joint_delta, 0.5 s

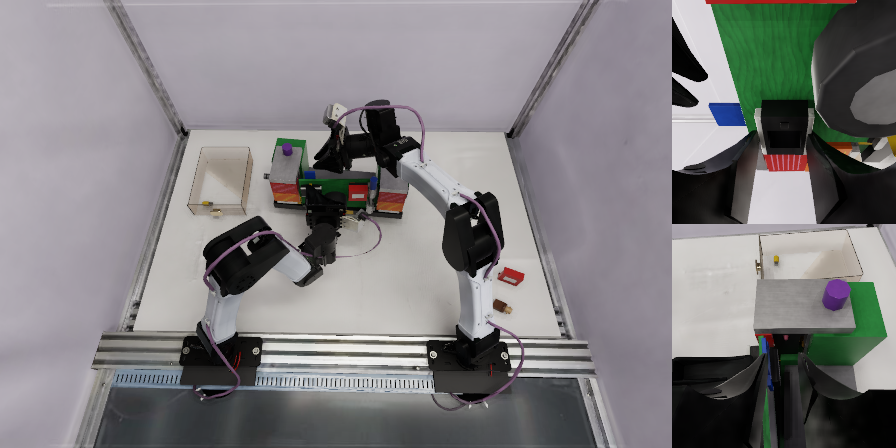R joints 28 120 106 -11 -54 -22, 430 72 233, 9 96 -25, 100 -9 1, 26. L joints -50 115 42 74 -51 90, 385 88 144, 100 2 1, 1 0 -100, 39. Camera -173 12 956, 50 1 -87, 2 -100 -1

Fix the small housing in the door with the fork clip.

R500503503489501497501 L430524545476319505461
